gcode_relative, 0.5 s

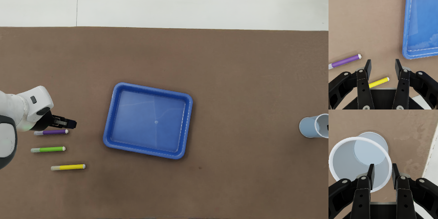R 496 -634 91, 0 2 -100, 6 -100 -2, 31. L 505 328 140, -5 -23 -97, -20 -95 23, 50. Camera 444 12 865, 15 -2 -99, 0 -100 2

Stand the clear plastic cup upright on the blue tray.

T1 G91 G1 X0.0 Y0.0 Z0.0 A0.0 B0.0 C0.1 S0.0
T2 G91 G1 X0.0 Y0.0 Z0.0 A0.0 B0.0 C0.0 S49.9
